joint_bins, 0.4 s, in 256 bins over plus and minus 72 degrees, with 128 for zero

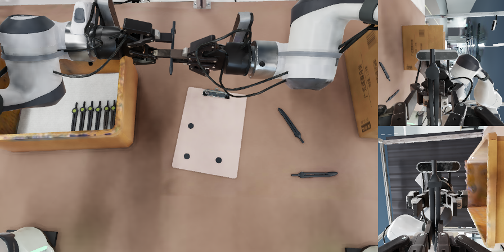R joints 11 24 26 -113 114 116 -55, 480 49 353, -1 100 9, -1 9 -100, 12. L joints -18 12 -7 -122 -102 113 44, 505 67 356, 1 -100 -9, 1 -9 100, 56. Camera 134 -24 853, 33 7 -94, 4 -100 -6

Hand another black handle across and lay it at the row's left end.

128 128 128 128 128 128 128 0 129 128 127 128 128 128 128 161
